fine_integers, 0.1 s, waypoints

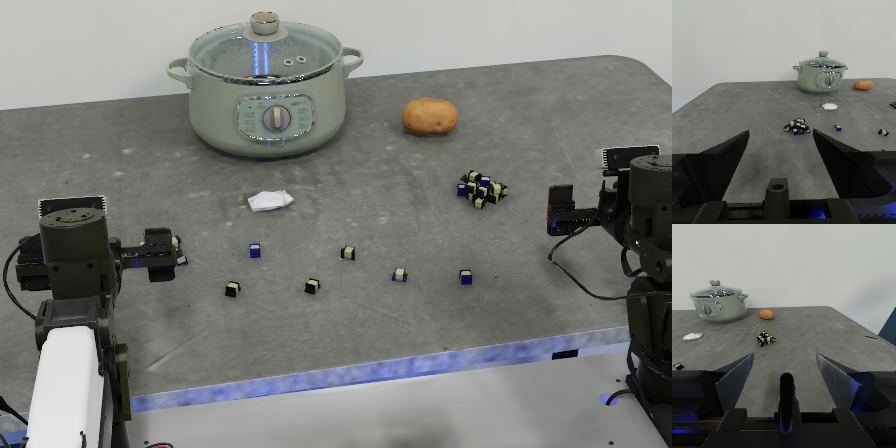R 237 -304 115, 97 -2 -24, -2 -100 -2, 88. L 241 284 114, 96 -7 -25, -7 -100 1, 88. Camera -756 208 748, 83 -16 -53, -19 -98 0
23739,-30353,11468,-24708,500,-19309,8800,24065,28385,11399,24442,-815,18875,8800

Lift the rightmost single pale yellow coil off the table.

23642,-29603,11248,-24708,500,-19309,4818,24283,27573,11540,24412,-779,18241,4800
